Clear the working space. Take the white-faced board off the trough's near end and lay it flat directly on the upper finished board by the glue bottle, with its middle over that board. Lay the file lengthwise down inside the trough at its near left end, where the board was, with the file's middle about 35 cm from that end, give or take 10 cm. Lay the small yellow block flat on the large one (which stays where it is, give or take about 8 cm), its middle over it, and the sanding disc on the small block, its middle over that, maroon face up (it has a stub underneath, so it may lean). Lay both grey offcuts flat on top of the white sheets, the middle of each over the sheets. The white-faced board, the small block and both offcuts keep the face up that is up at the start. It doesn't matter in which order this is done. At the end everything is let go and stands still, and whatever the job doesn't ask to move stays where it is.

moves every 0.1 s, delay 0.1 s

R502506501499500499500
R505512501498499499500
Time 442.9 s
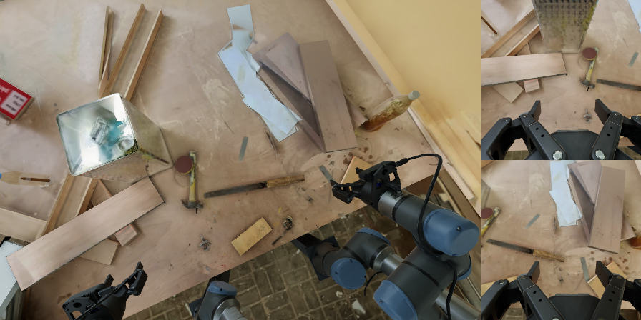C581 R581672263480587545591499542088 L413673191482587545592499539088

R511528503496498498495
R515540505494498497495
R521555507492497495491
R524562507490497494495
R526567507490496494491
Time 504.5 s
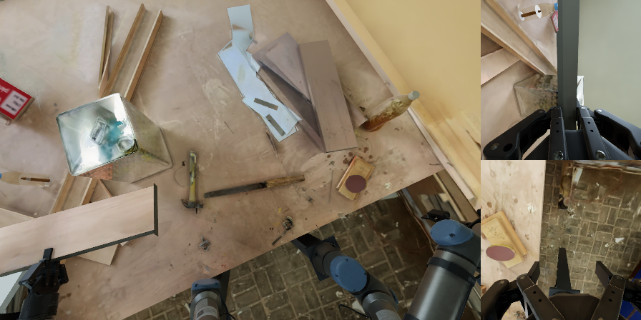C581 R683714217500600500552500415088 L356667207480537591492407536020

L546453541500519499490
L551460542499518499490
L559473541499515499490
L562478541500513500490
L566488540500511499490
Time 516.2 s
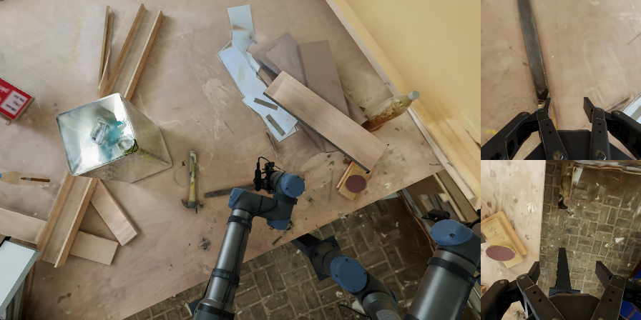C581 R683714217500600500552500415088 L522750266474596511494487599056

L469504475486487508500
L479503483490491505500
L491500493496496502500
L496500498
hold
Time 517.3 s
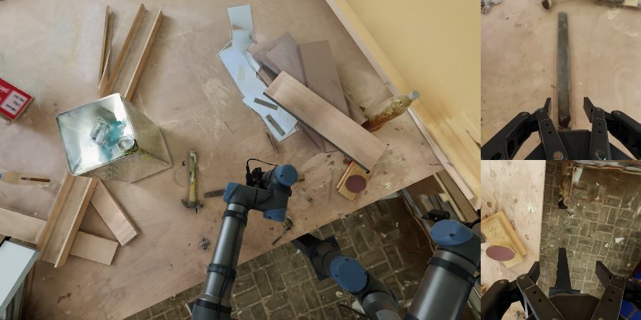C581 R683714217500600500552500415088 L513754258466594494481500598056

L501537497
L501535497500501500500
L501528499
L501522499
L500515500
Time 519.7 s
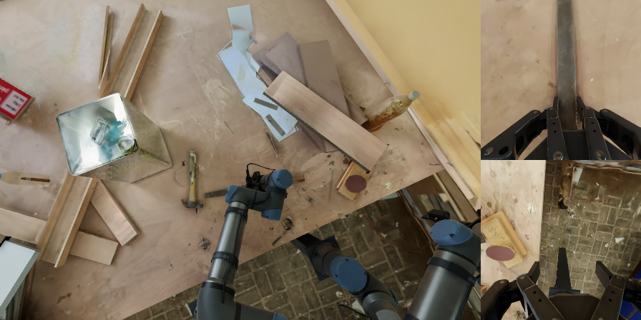C581 R683714217500600500552500415088 L513771257466594493482501598032

L498457501
L487453495500502500490
L477456489500504500490
L457466478500507500490
L446473471501509500490
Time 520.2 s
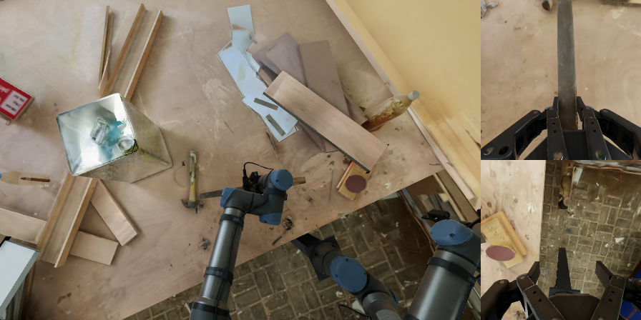C581 R683714217500600500552500415088 L506754253466594495487501599032

L436478466501510500490
L437478466501510500490
L435479466501510500490
L436480466500510500490
L435479466500510500490
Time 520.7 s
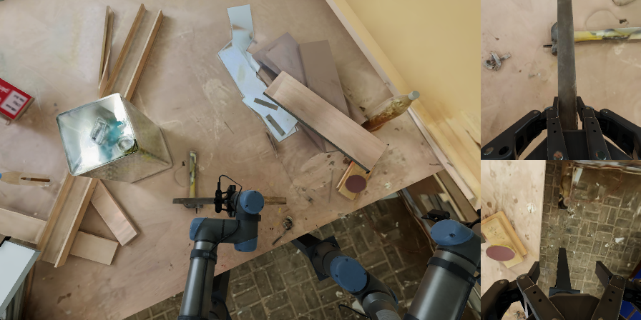C581 R683714217500600500552500415088 L476745237466594500503501600032

L436479466500510500490
L435480466501510500490
L436480467501511500490
L434481469501511500490
L433482471501512500490
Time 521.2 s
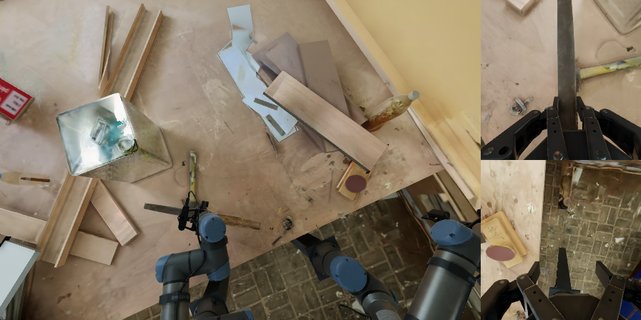C581 R683714217500600500552500415088 L447737222466594506520501598032

L431484474501512500490
L431485476500514500490
L429486479500514500490
L428487482500515500490
L427489486501515500490
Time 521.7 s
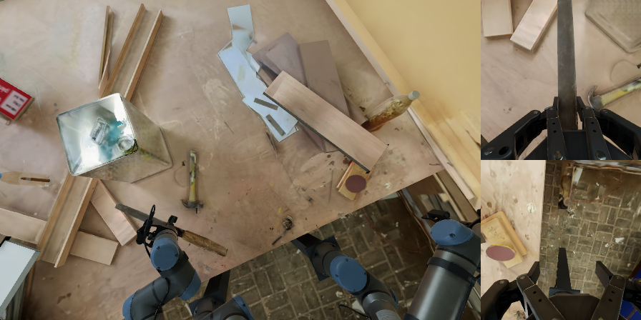C581 R683714217500600500552500415088 L418731212469594512538501592032

L426490489501516500490
L425491493501517501490
L425493496500518501490
L425495500500519500490
L424496503501519500490
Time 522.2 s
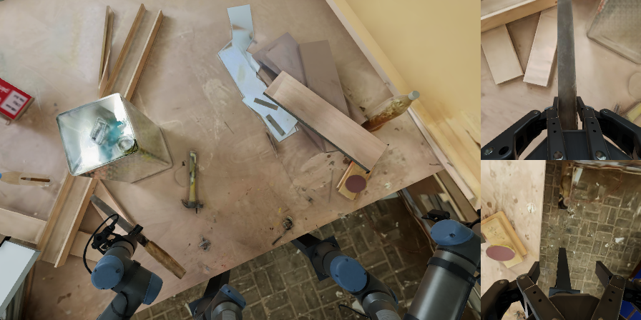C581 R683714217500600500552500415088 L381728208474594521564501577032

L425497507501520500490
L426497510501520500490
L427497517500521500490
L428498521500522500490
L431499529500523500490
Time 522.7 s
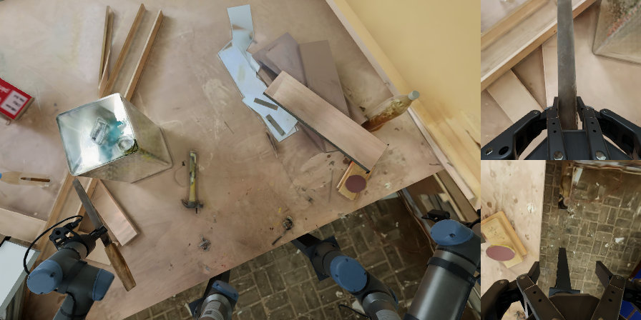C581 R683714217500600500552500415088 L350727213482594528583500555032

L433500533500524500490
L438501542501524500490
L442502546501525500490
L445502551501525500490
L447503552500525500490
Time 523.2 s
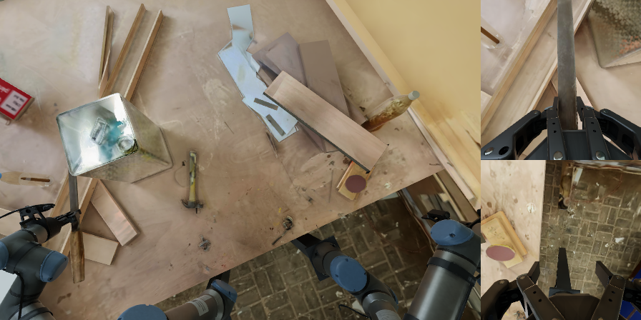C581 R683714217500600500552500415088 L321728231494594533598499520032

L451509554500524500490
L456514555500524500490
L468523551500520501490
L477527545501517501490
L489524530501510500490
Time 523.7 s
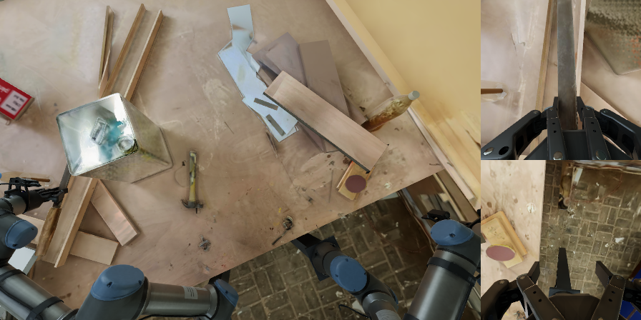C581 R683714217500600500552500415088 L301735254506594533599500484032

L493517521501507500490
L499507509
L499502505
L500498500
L500497500
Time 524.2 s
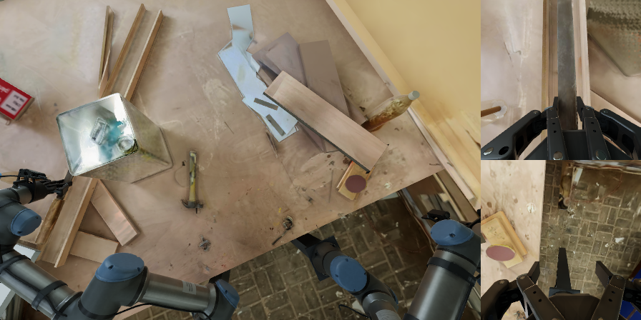C581 R683714217500600500552500415088 L299741261508594533597500476032

L500498500
L500497501
L499495501
L499496500
L499496500
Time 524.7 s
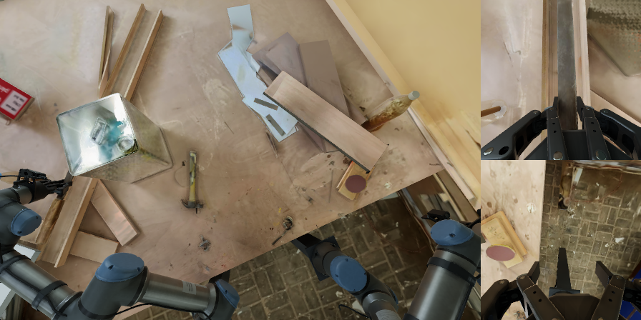C581 R683714217500600500552500415088 L299741261508594533597500475032

L500497500
L500497500
L500497500
L500497501
L499497501
L500503500
L500509500
L502521500
L501525501
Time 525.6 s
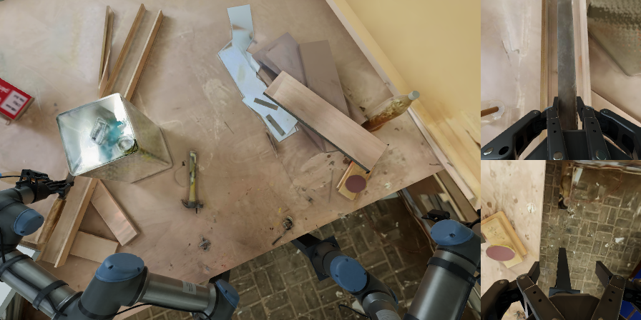C581 R683714217500600500552500415088 L299745261508594533597500475032

L501530500
L500529501
L500527501
L500523501
L501516501
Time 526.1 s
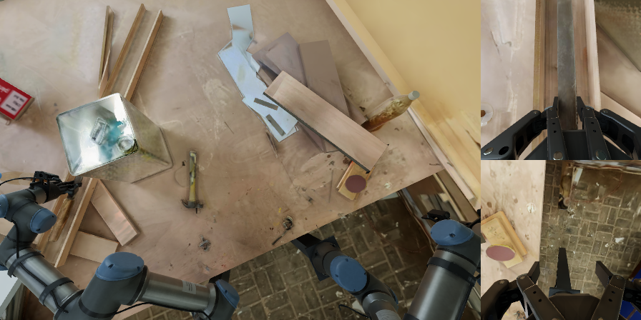C581 R683714217500600500552500415088 L299756261508594533597500476032

L501513500
L501508501500500499514
L500504501500500499512
L500501501500500500512
L500500500500500500505
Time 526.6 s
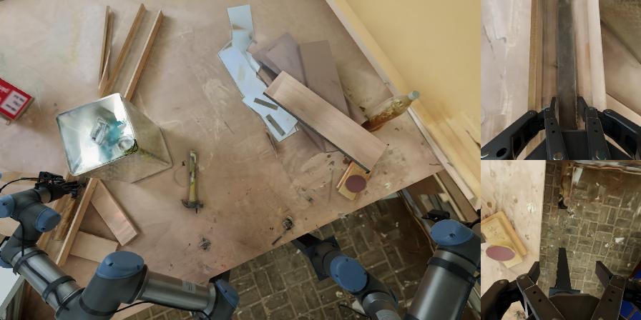C581 R683714217500600500552500415088 L300760261509594533597500475044

hold
L500498500
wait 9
L500494500
L500488500
L500475500
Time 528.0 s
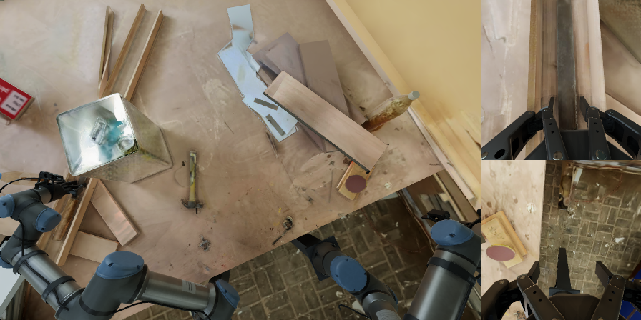C581 R683714217500600500552500415088 L300760261509594533597499475044

L499467501
L499459501
L499457501
L503450497
L506447494
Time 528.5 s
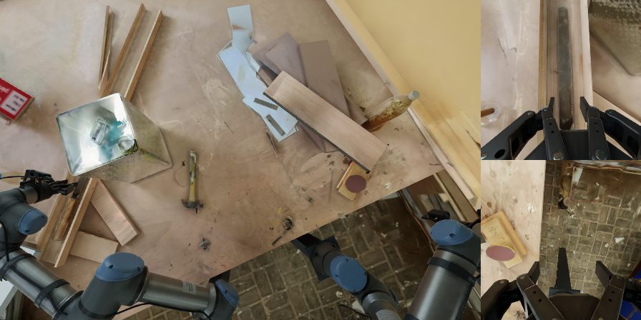C581 R683714217500600500552500415088 L300745261509594533597499475044

L518451484500498501508
L526458476500497501508
L539472464500495500516
L544481459500495500509
L551489454500494500517
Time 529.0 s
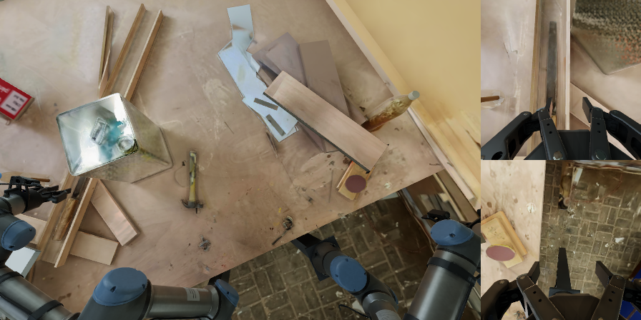C581 R683714217500600500552500415088 L311727251508594533598499479056

L551488454500494501509
L551489453500494501518
L550490454500494501510
L544491459500495500515
L538492464500495500506
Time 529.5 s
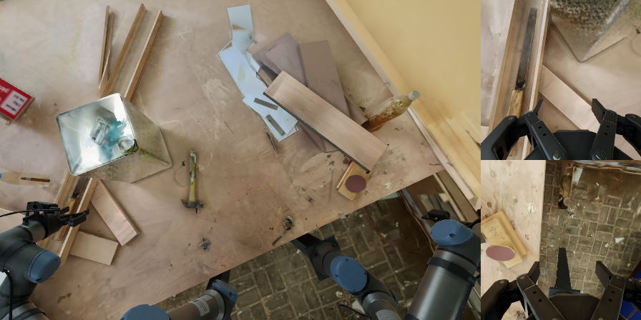C581 R683714217500600500552500415088 L336722228504594534599500489079

L526494476500497500508
L518496484
L507498493
L502499497
hold
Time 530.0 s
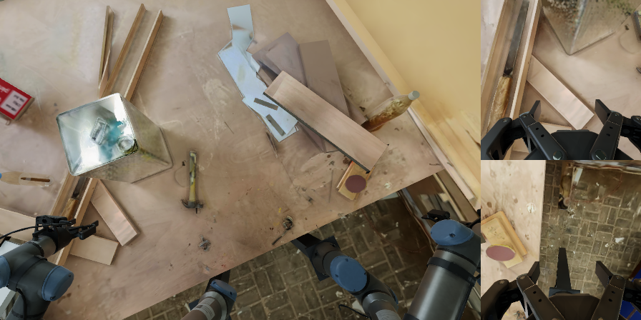C581 R683714217500600500552500415088 L344721221503594534600500492087

hold
hold
hold
hold
hold
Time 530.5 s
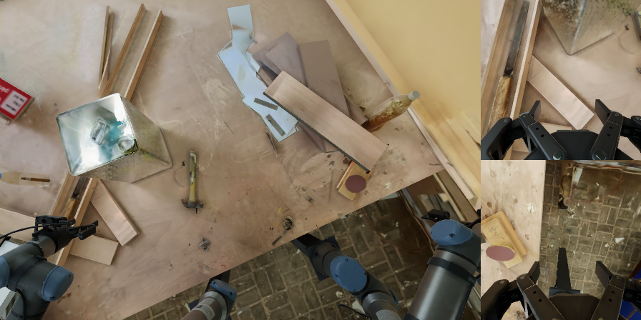C581 R683714217500600500552500415088 L344720221503594534600500492087

hold
hold
hold
hold
hold
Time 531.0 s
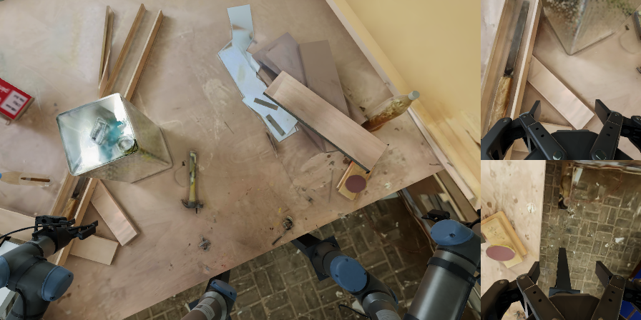C581 R683714217500600500552500415088 L344720221503594534600500492087

hold
hold
hold
hold
hold
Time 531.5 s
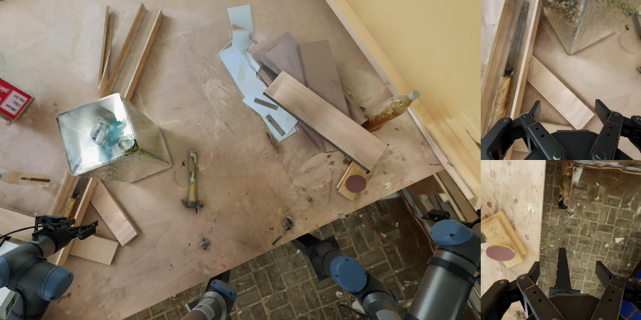C581 R683714217500600500552500415088 L344720221503594534600500492087

done
